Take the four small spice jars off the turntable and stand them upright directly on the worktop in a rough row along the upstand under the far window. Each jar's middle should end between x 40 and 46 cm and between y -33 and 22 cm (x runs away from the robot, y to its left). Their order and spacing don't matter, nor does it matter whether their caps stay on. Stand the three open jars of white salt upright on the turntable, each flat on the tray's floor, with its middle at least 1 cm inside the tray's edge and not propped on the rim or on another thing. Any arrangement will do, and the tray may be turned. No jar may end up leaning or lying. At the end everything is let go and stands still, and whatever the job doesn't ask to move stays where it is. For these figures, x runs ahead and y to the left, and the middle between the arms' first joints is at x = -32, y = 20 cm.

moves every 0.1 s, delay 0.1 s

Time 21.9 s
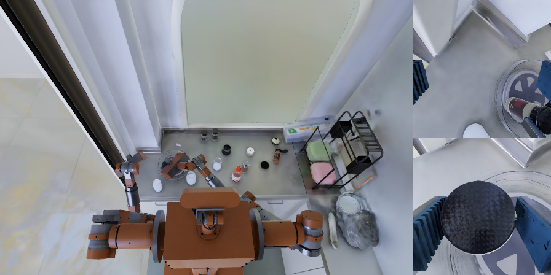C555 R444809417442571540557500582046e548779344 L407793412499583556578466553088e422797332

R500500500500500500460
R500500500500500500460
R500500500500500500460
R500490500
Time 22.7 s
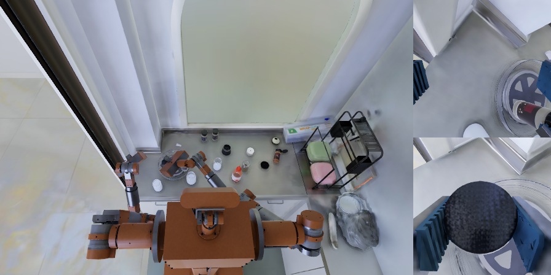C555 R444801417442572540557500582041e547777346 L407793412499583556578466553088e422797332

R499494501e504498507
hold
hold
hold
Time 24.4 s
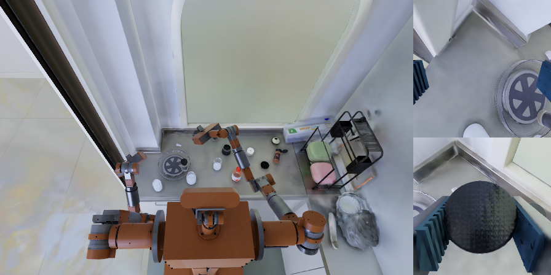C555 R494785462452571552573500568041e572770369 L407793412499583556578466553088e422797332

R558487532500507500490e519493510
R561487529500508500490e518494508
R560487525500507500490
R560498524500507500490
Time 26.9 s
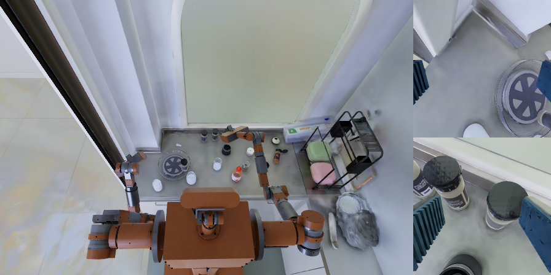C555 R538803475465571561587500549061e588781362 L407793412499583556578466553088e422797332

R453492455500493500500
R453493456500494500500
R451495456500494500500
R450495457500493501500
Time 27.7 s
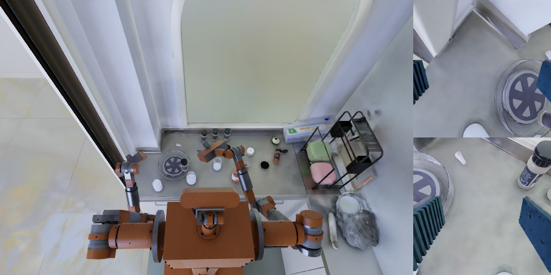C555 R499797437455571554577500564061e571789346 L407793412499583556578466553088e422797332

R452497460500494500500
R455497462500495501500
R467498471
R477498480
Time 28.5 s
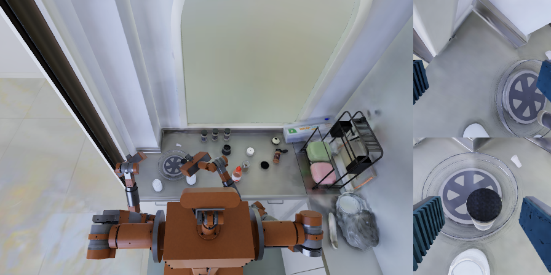C555 R476795417450571550571500571061e559789336 L407793412499583556578466553088e422797332

hold
R499507503
R497513505
R495520506
R493523509
R494520508
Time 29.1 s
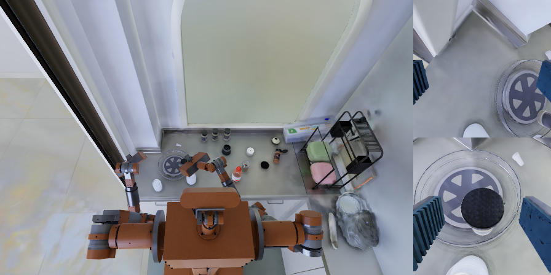C555 R474801419450570551571500570061e560790336 L407793412499583556578466553088e422797332

R494516506
R495511504
R497509503
R498505502500500499460
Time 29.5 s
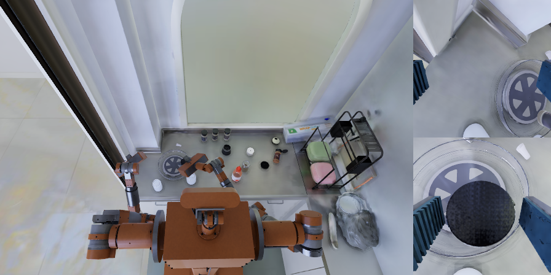C555 R472808422450571550571500570061e560790336 L407793412499583556578466553088e422797332

R500501500500500499460
R499499499500500500460
R500500500500500500460
R500500500500500500460
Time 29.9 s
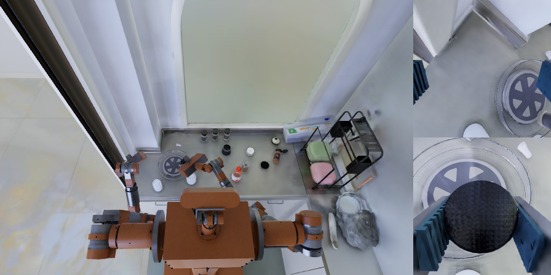C555 R472809422451571550571500570041e559790336 L407793412499583556578466553088e422797332

R500500500500500500460
R500490500
R500479500
R499472501
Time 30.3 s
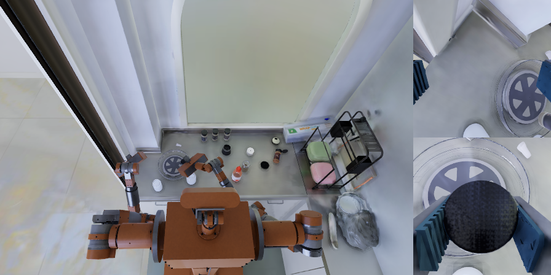C555 R472805421451572550571500571041e559789337 L407793412499583556578466553088e422797332

R499471501
R499482501
R499494501
hold
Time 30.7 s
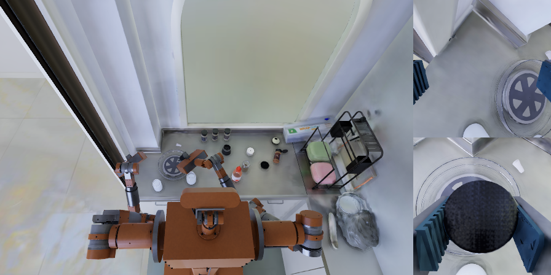C555 R471798422451571550571500571041e557786340 L407793412499583556578466553088e422797332

hold
hold
R511497504
R522495509
R537493516500502500490
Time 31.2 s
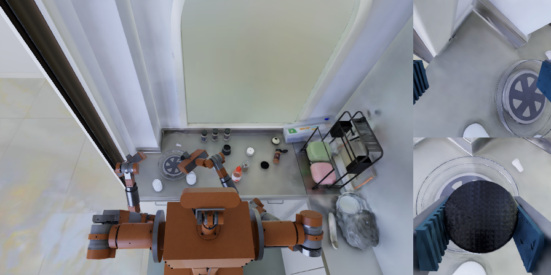C555 R475797423451571550571500571041e559787341 L407793412499583556578466553088e422797332

R547490520500504500490
R553489524501505500490
R555488526501505500490
R556488528500506500490
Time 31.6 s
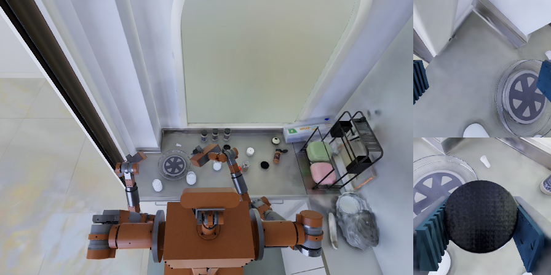C555 R493793431453571552575500567041e568788345 L407793412499583556578466553088e422797332

R556487529500506500490
R555487530501506500490
R554487531501506500490
R553487533500506500490
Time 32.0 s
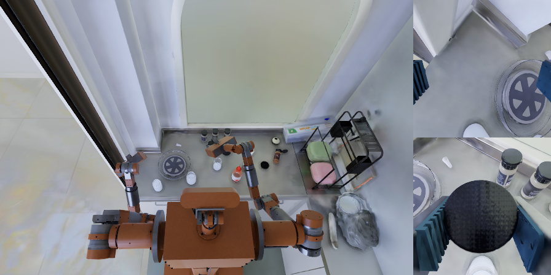C555 R516788444458571556580500560041e578786352 L407793412499583556578466553088e422797332

R552487535500506500490
R550487537500506499490
R548487539500506499490
R545489542501506500490
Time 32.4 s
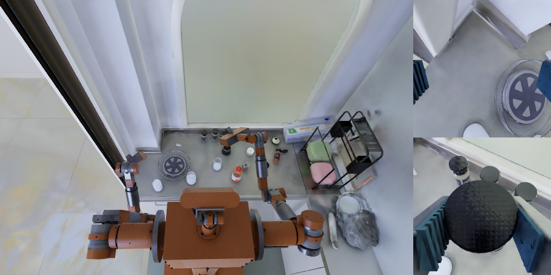C555 R537783459463571559585500553041e587781361 L407793412499583556578466553088e422797332

R544492544500506500490
R541507543500506500490
R539519541500506500490
R530539529499505500490
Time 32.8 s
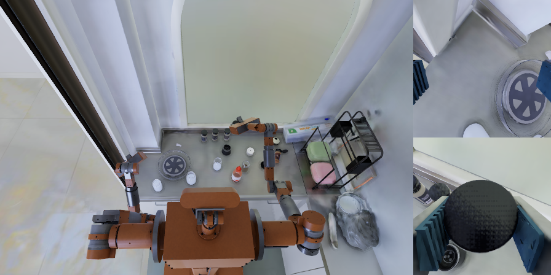C555 R554783478468571563589500545041e594775369 L407793412499583556578466553088e422797332

R522551521500505500490
R512551510499503500490
R506546504499502500490
R502534502
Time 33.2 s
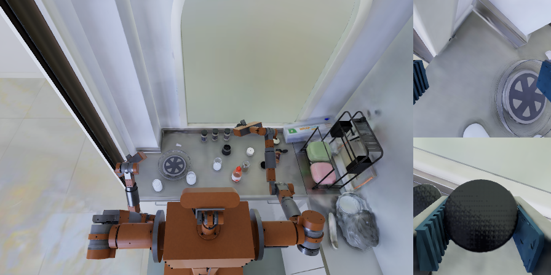C555 R562802486472571565592500540041e596777366 L407793412499583556578466553088e422797332

R500525499
R500518499
R500512499
R500507499500500500521
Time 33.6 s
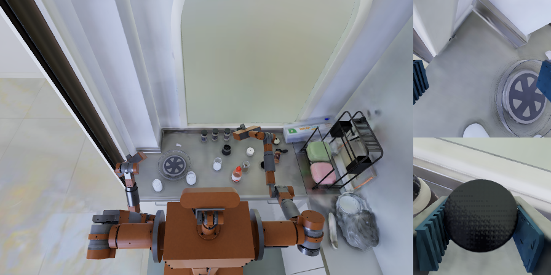C555 R563812486473571565592500539041e597779364 L407793412499583556578466553088e422797332

R500503500500500500521
R500501500500499500518
R500500500500499500506
hold
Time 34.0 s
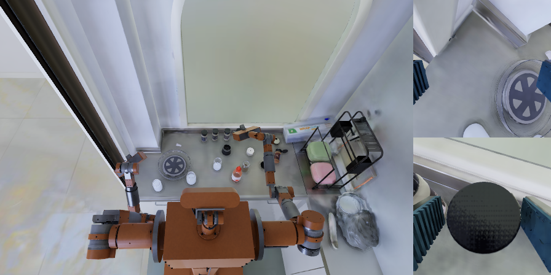C555 R562813487472571565592500540061e597780363 L407793412499583556578466553088e422797332

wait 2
R502493495
R503485491
R497482478
R490482465
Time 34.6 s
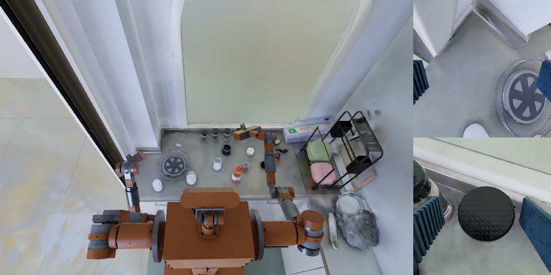C555 R562808483472571565592500540061e597781362 L407793412499583556578466553088e422797332

R481487455498495499518
R475491450496491497518
R473494449496490497509
R472495450497490498500
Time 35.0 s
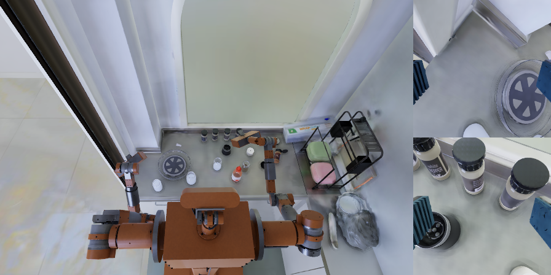C555 R555803464469574560588499547079e597787355 L407793412499583556578466553088e422797332

R471496449496490498500
R471496449496490497500
R470498450496490497500
R469499450496490498500
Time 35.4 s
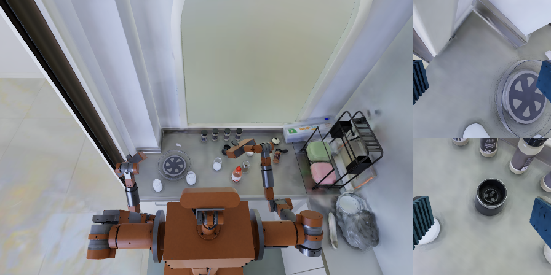C555 R544801442464579550580499560079e595791349 L407793412499583556578466553088e422797332

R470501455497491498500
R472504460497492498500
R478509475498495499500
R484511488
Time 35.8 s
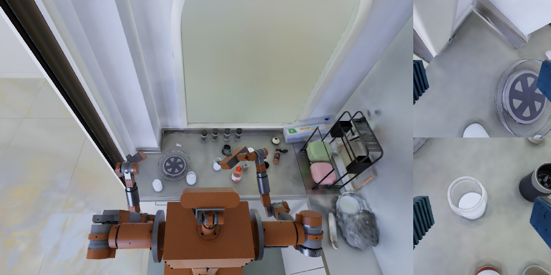C555 R532802424460582542572500569079e591793344 L407793412499583556578466553088e422797332

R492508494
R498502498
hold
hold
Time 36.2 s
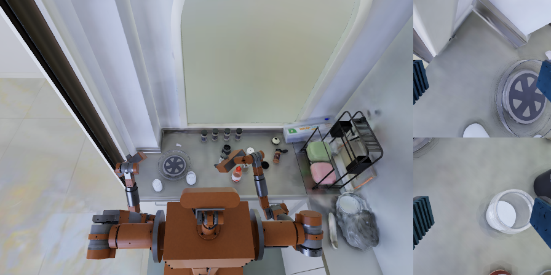C555 R529804422460582541571500570079e590795342 L407793412499583556578466553088e422797332

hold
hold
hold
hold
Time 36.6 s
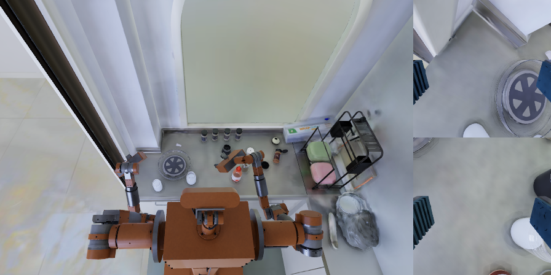C555 R529804422460582541571500570079e590795342 L407793412499583556578466553088e422797332

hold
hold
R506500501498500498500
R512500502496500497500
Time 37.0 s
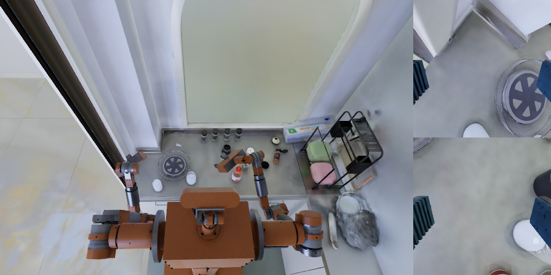C555 R529804421460583540571500570079e590794342 L407793412499583556578466553088e422797332

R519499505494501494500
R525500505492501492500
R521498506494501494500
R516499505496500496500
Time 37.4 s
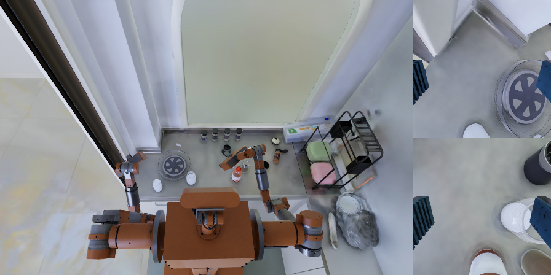C555 R537805423468589532572500569079e591790349 L407793412499583556578466553088e422797332

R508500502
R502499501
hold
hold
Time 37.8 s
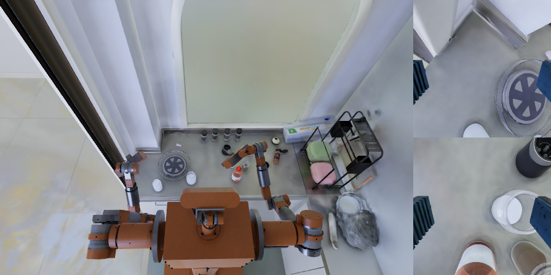C555 R540805424471591530572500569079e593788353 L407793412499583556578466553088e422797332

R507500501498502499500
R513500501497503497500
R520500503494504494500
R525500504491506492500
R521499504493505494500
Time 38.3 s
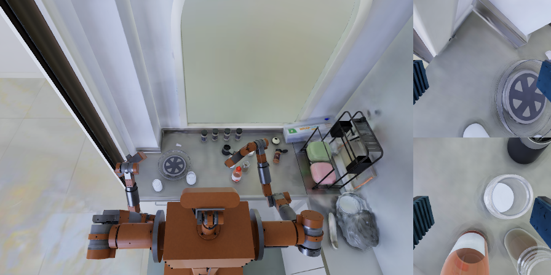C555 R547805424478595524575500566079e593786356 L407793412499583556578466553088e422797332

R515499503496503497500
R508499502
R503499501
hold
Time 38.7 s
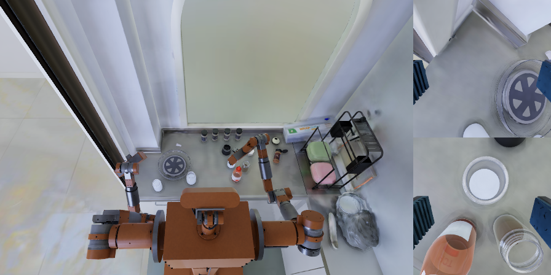C555 R552804425484597520578500563079e595783359 L407793412499583556578466553088e422797332

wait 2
R500509501
R500518502
R497526505500502500500
R494530510
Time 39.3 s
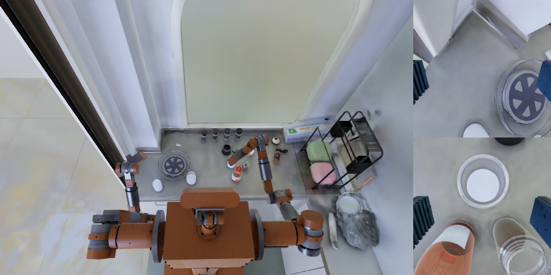C555 R552811427484596521579500561079e595785358 L407793412499583556578466553088e422797332

R493526509
R493520508
R494514506
R496511504
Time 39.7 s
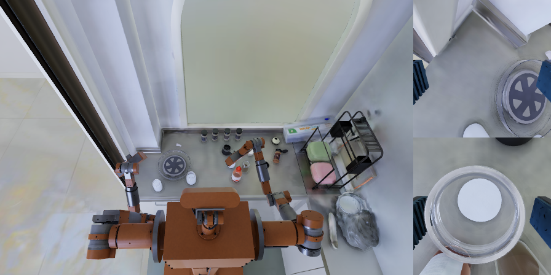C555 R550819431484596521579500561079e594786356 L407793412499583556578466553088e422797332

R498505502500500500460
R499501500500500500460
R500500500500500500460
R500500500500500500460
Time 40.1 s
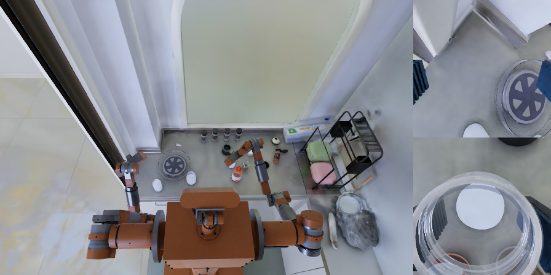C555 R549821432484596521579500561055e593786356 L407793412499583556578466553088e422797332

R500500500500500500460
R500500500500500500460
R500500500500500500460
R500490500
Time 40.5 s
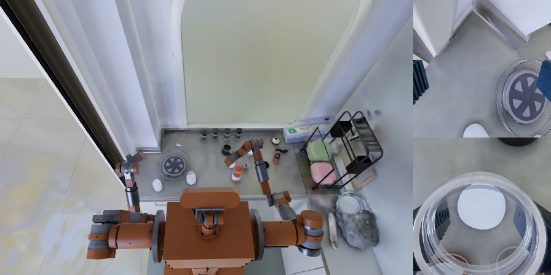C555 R549821432484596521579500561052e593786356 L407793412499583556578466553088e422797332

R500479500
R500473501
R500471502
R499483502
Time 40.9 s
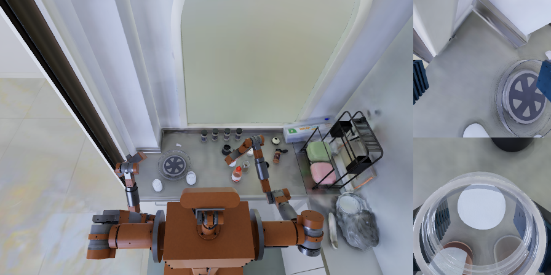C555 R549813431485597520579500561052e593784359 L407793412499583556578466553088e422797332

R499495501
hold
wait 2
R491494500
R481488499500499500490
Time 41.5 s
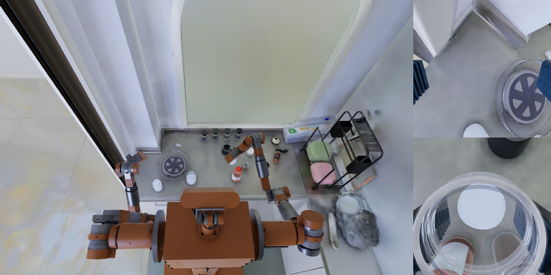C555 R548810431484597520579500561052e591782361 L407793412499583556578466553088e422797332

R462488499500493500490
R448490498500489500490
R439492497500487500490
R437495497500487500490
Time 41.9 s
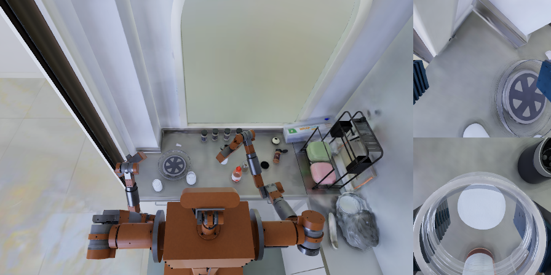C555 R531806430482597518573500569052e581778364 L407793412499583556578466553088e422797332

R436496496500487500490
R435497496500486500490
R436498496500486500490
R436499496500486500490
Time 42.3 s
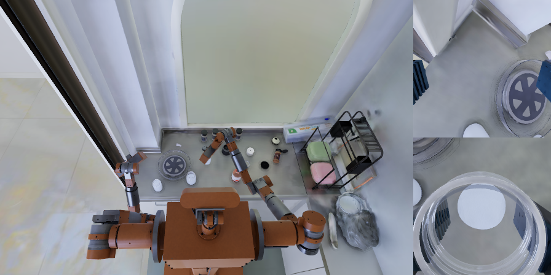C555 R501805428479597514555500583052e564769367 L407793412499583556578466553088e422797332

R436502496500486500490
R437504496500486500490e457470499
R447510496500490500490e462473496
R454513495500494500490
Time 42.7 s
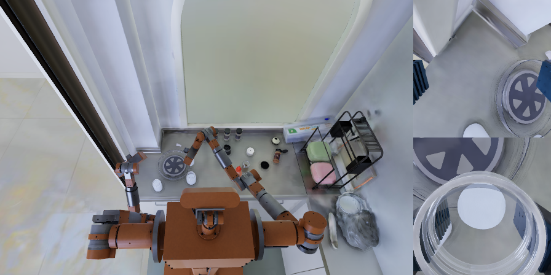C555 R479807426477597510540500592052e550759367 L407793412499583556578466553088e422797332

R473517497
R488517498
R497515500
R500512500
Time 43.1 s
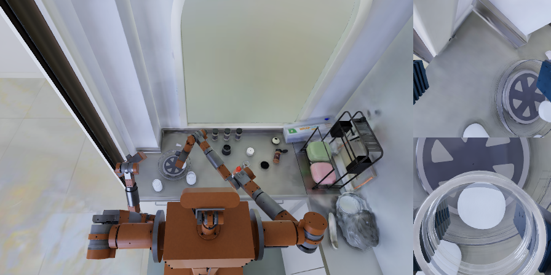C555 R469815426477597509537500593052e543754366 L407793412499583556578466553088e422797332

R500507500500500500518
R500503500500500500518
R500501500500500500515
hold
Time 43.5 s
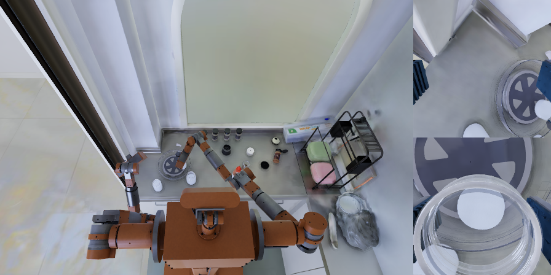C555 R469816426476597510537500593069e543754365 L407793412499583556578466553088e422797332

hold
hold
R505491498
R510483496
R518475488
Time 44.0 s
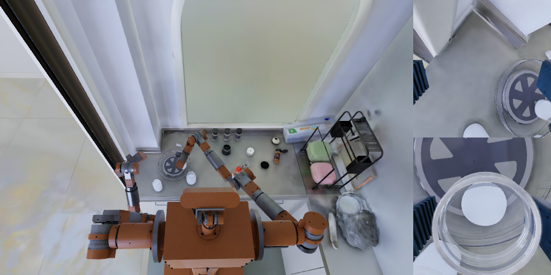C555 R470814425476597509536500593069e544756365 L407793412499583556578466553088e422797332

R526469480
R530477467505505509517
R531485457509509517517
R531500451508510518508
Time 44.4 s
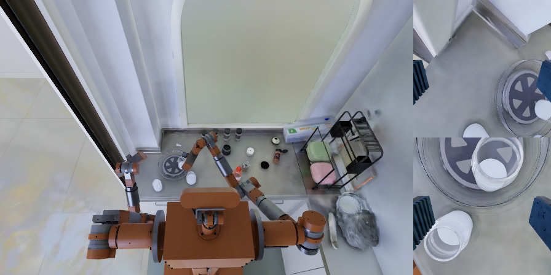C555 R480802415468593516541499591082e553771358 L407793412499583556578466553088e422797332

R527503454509510518500
R515512469505506511500
R505519483502503505500
R500511493501502503500
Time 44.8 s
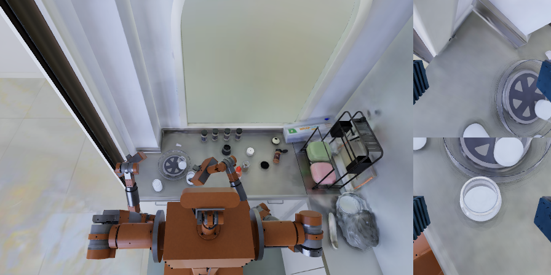C555 R488804400451582530551500586086e566792335 L407793412499583556578466553088e422797332

R501505497
hold
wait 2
R500507502
R500515504
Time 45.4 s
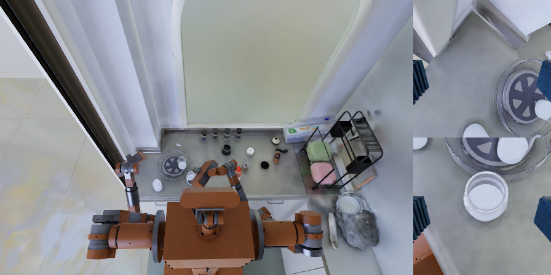C555 R489806399450582530552500585086e567794332 L407793412499583556578466553088e422797332

R496523506
R490527508
R490523506
R492518504
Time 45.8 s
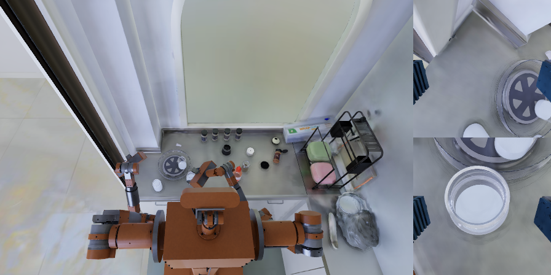C555 R486815402451582530552500585086e568795330 L407793412499583556578466553088e422797332

R493512503
R495509502
R497505501500499499460
R499502500500500499460
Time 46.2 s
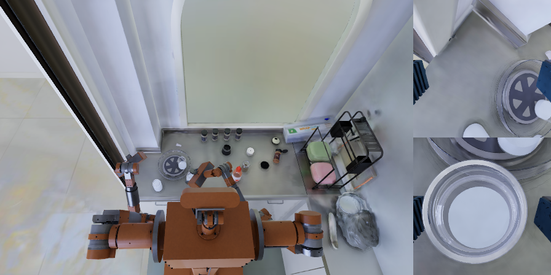C555 R484820403451582530552500585081e567795330 L407793412499583556578466553088e422797332

R500500500500500500460
R500500500500500500460
R500500500500500500460
R500500500500500500460
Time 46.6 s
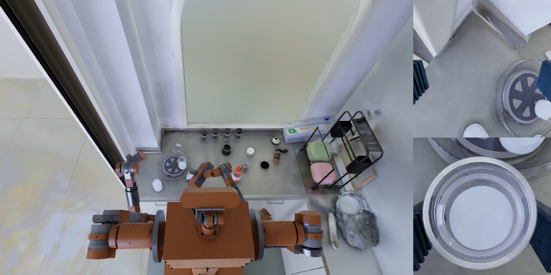C555 R484820403451582530552500585059e567795330 L407793412499583556578466553088e422797332

R500500501500500500460
R500489500
R500479500
R499473501
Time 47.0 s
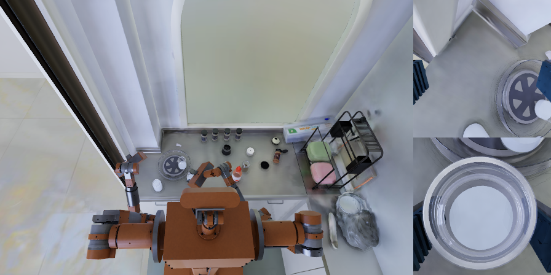C555 R484818402452583529552500586059e567794331 L407793412499583556578466553088e422797332

R499471501
R499482501
R499494501
hold
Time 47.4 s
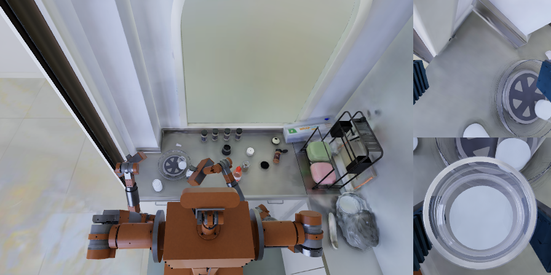C555 R484810403452582529552500586059e564792334 L407793412499583556578466553088e422797332

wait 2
R492492500
R483485498500499500490
R464486495500496501490
R449490494500494501490
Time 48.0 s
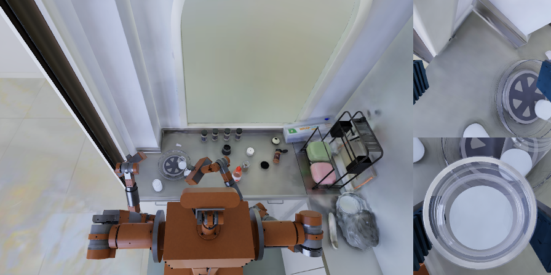C555 R479806402451582529551500586059e560789336 L407793412499583556578466553088e422797332

R441494497500493500490
R438497502500493500490
R449497523501493500490
R460497541500493500490e484458543
